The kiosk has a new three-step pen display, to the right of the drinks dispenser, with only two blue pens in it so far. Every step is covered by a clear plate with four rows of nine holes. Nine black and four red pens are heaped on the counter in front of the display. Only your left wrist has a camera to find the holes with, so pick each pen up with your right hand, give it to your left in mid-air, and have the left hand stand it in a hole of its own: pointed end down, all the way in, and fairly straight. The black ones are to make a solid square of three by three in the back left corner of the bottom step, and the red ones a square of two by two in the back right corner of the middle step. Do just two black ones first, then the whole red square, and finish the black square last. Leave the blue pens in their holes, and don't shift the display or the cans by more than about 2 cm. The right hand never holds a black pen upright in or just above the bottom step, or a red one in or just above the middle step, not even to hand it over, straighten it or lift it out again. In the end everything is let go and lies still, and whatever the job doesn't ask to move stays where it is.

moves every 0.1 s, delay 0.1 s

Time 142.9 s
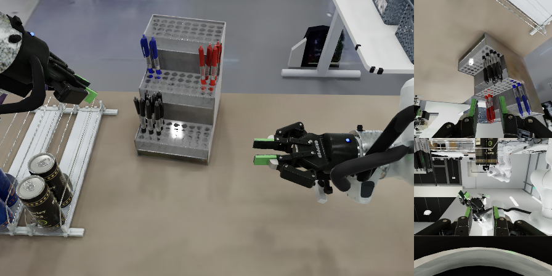C549 R528627353400499500500501400031e606542271 L454614375546580537441497580033e399542237

hold
hold
hold
hold
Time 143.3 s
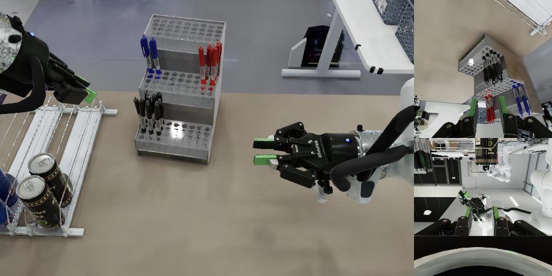C549 R528627353400499500500501400031e606542271 L453614375546581537441497580033e398542237

hold
hold
hold
hold
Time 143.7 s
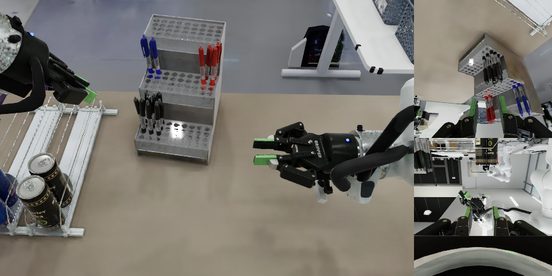C549 R528627353400499500500501400031e606542271 L453614375546581537441497580033e398542237

hold
hold
hold
hold
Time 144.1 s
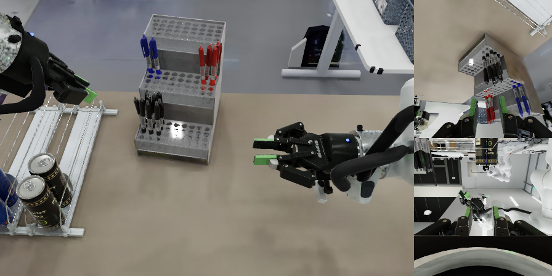C549 R528627353400499500500501400031e606542271 L453614375546581537441497580033e398542237

done
